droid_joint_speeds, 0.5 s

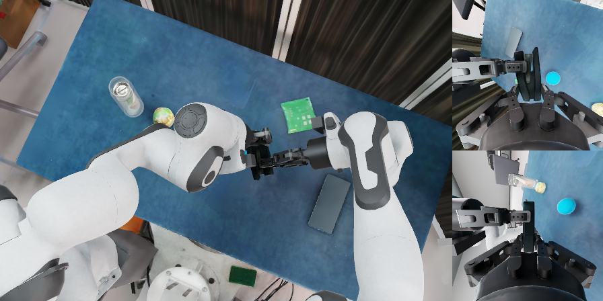R joints -33 29 40 -113 35 95 -91, 447 -34 226, -57 71 -42, 27 -32 -91, 24. L joints -23 -7 -3 -147 -32 159 98, 470 21 228, 26 -33 -91, -58 70 -42, 48. Camera 218 -64 1473, 16 11 -98, 53 -85 -1

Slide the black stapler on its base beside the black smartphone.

[-0.01, -0.01, 0.00, -0.01, -0.01, 0.01, 0.00, 1.00, 0.00, 0.00, 0.00, 0.00, 0.00, 0.01, 0.00, 0.16]
